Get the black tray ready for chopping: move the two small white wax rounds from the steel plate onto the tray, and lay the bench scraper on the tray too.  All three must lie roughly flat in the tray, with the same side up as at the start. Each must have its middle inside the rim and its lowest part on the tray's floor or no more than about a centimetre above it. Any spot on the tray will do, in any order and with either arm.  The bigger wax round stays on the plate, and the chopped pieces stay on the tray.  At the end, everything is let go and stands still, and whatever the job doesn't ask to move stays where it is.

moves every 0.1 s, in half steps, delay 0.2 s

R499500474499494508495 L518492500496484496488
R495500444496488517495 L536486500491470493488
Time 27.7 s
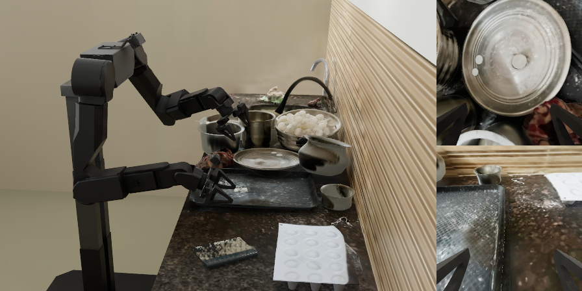C520 R515685634592537488487502401099e395683637 L529671745557581490439534429099e453657807

R498490412490488517493 L545480487485468492481
R501486403488490516500 L549480492487464491488e535512456
R502492413490490517493 L550480496489464491482e539504459
R498502416492488521495 L547484492491468493489
R497502410490490521493 L544490483487468495482
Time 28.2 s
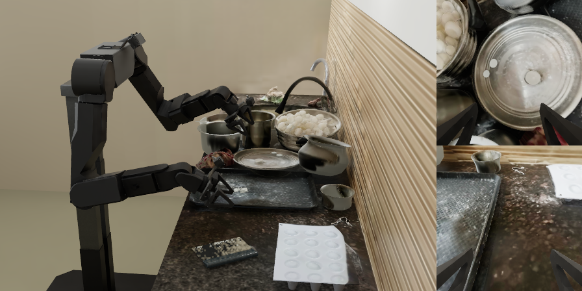C520 R514685623587550499499500400089e396679623 L538666746565576500464530412071e456661799

R499500407490490519500 L544490485487466495488
R500500411492490519494 L545492493489466493481
R497502408492490521500 L546496497489464493488
R497500408492490521493 L538514499487464495494
R497500406492492521495 L534526500487464493500
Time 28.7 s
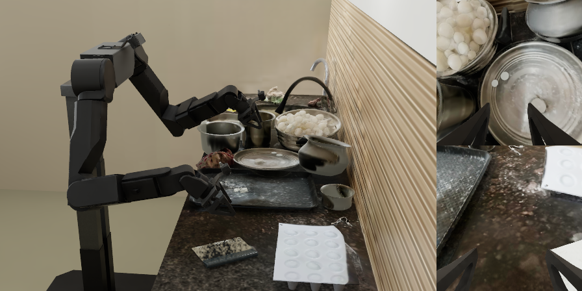C520 R513686609577563507511497401080e399671606 L547662745569572512492524403045e464663787

R497498408492490521493 L527540505489464495500
R497500410492490521500 L525550505488466497500
R495502410493490523493 L525554507487464495500
R494506416495490523500 L523554507490464497500
R494508414495490523494 L521556504488466497500
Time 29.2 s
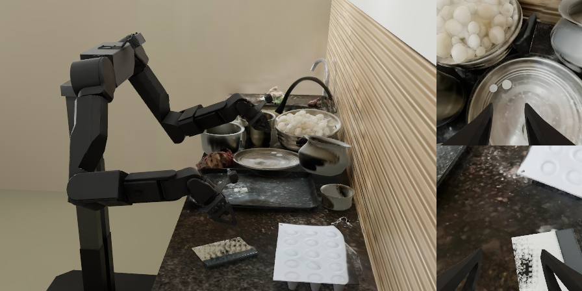C520 R512685590563577514526497403067e405658589 L556668747568568528529510405037e466667772

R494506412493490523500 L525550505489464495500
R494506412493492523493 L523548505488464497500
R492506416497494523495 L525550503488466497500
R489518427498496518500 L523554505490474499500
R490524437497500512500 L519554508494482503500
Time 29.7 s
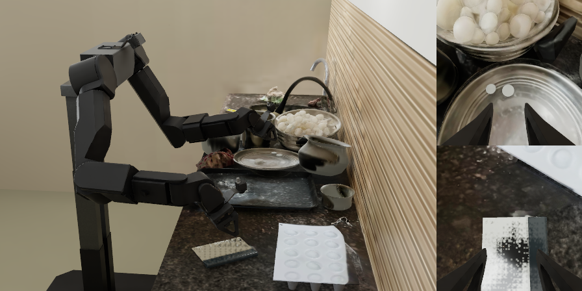C520 R512686574546587518539499408057e414645580 L561679750562566542558497419037e467669758

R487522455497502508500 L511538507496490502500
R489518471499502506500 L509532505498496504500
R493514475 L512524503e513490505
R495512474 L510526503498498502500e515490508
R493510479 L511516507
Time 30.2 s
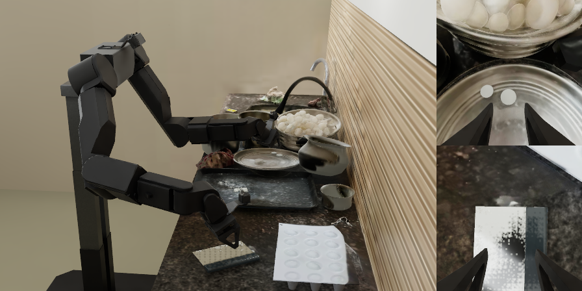C520 R511691566539590519541501409055e420640577 L565689752557568546567493426037e470667751

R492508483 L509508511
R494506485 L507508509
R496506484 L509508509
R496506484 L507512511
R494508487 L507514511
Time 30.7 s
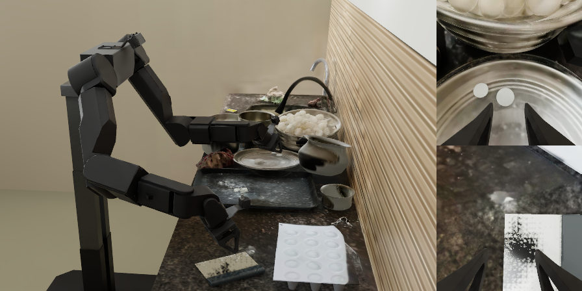C520 R511693565539590519541501409055e421640577 L566693752557568546567493426037e471666752

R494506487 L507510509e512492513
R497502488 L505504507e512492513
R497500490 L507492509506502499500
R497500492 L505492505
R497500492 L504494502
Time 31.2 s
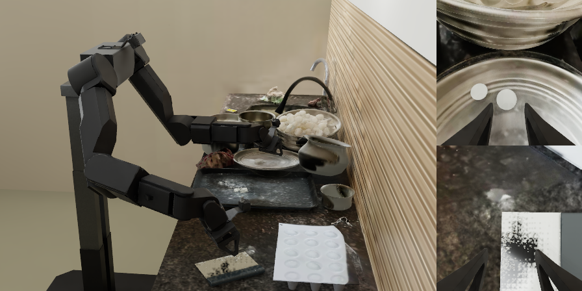C520 R511694563539590519541501409055e422639577 L567696753556570545568492427037e472665753

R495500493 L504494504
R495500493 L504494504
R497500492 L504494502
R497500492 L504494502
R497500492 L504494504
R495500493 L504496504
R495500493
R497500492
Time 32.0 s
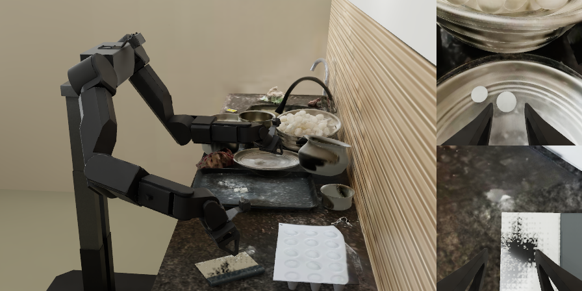C520 R511694563539590519541501409055e422639577 L567695754557569546567493427037e472665753

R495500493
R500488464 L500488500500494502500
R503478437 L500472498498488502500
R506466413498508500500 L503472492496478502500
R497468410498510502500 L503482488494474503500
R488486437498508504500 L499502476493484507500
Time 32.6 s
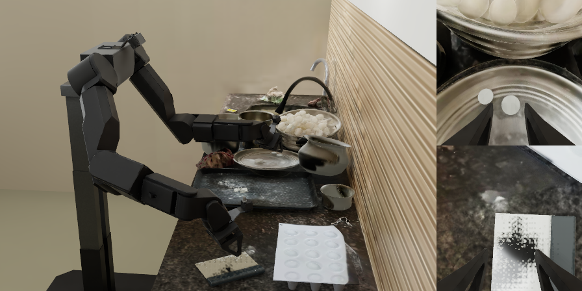C520 R512693561539590520543501410055e425636577 L567693755553569549571494430037e474664753

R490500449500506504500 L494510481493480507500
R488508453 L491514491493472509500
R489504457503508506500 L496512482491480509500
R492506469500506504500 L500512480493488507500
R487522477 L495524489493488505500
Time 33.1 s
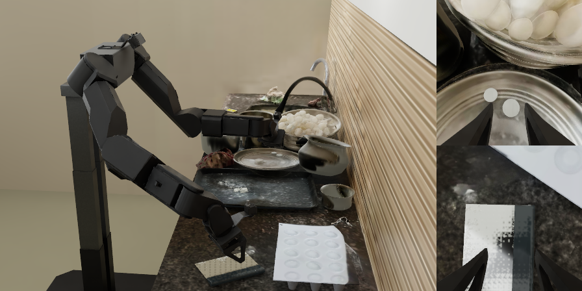C520 R514689547540590518542499409055e435624574 L567690756540571558585495447037e482656746

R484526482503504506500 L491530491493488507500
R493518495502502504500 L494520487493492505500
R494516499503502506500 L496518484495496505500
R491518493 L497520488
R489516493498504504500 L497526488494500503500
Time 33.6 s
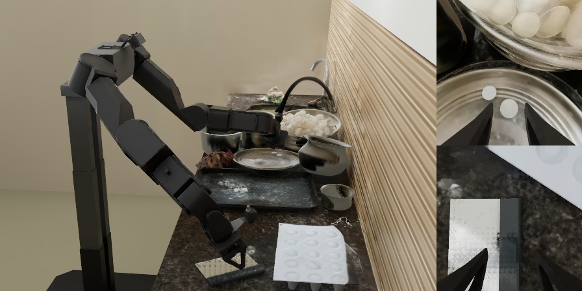C520 R514690541541590516540498408055e446614576 L568691756533572561590496456037e486650741

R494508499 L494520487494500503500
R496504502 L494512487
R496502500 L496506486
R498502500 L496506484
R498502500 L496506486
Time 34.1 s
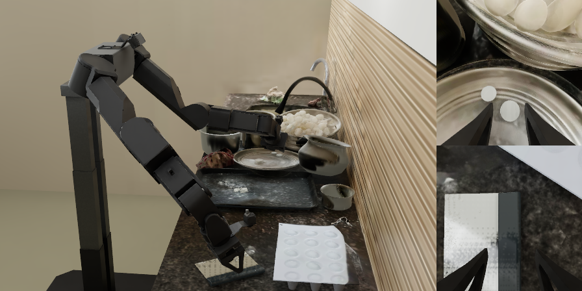C520 R513692541540590515538498408055e448613577 L568694757532573560590496457037e486650741

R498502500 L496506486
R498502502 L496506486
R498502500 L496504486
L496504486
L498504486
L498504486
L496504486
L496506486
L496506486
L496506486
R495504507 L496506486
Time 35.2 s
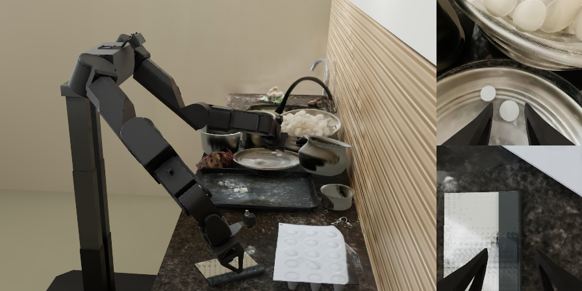C520 R512693541540591515538498408055e448612577 L568694757532573560590496457037e487650741

R489506513 L496506486
R493518511500506498500 L496518480
R494528501495510493500e426574489 L493528475
R488520485495512495500 L491532475
R493514491496510498500 L494528481
R500512496498508496500e484522502 L499520492
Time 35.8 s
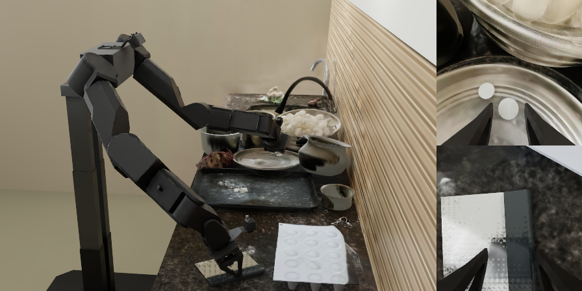C520 R512699544540591513533500405055e439624575 L568696755532573560590496457037e487649740

R496516500 L499516494
R489520495 L498516496
R490522497 L496520500
R486526500 L494520499
R484530504501500508500 L490522497
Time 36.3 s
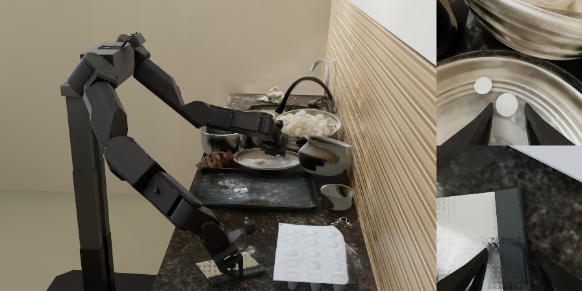C520 R514699542545589510529496404055e436626575 L569698754533573560590495457037e487648739

R485530506501500508460 L490522497496500504471
R483530506501502508460 L490520497496500504471
R479530507501500508460 L488520499496500504483
R477530507501500508468 L488520499496498504487
R477530507501500508468 L488520499498498504487
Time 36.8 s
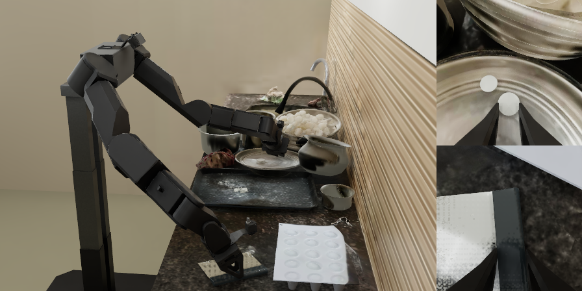C520 R515699541546588509528496404033e439624576 L570698754534573560590495456023e488648739

R477530507501500508468 L488520497496500504487
R479510509501500508490 L486496504
R479490509501500508490 L485472510
R478470503 L487448495
R484450500 L496426480503500494490
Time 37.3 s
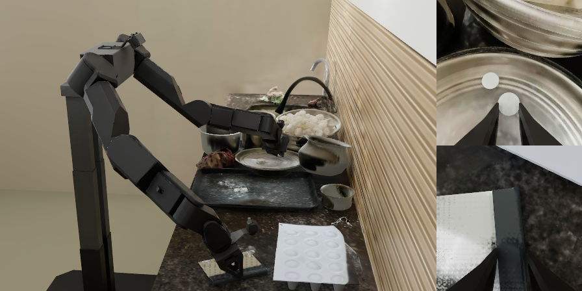C520 R515699542544589509526497404033e438625576 L569698754531576557590496456023e488647739

R491444489 L506444481503500492490e505496507
R500444486495498493490 L507476491503502494490e503498506
R501454490497500492490 L499498506
R501460490497500492490 L497504506
R492468487 L496506502
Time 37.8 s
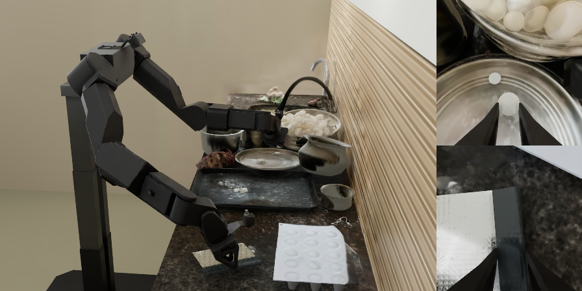C520 R512693545540591512528500404033e430630575 L567687751532574559590496456023e487649740

R492468485 L496506502
R496464486 L496506502
R496466486 L496506502
R496472486 L496506502
R494478487 L496506502
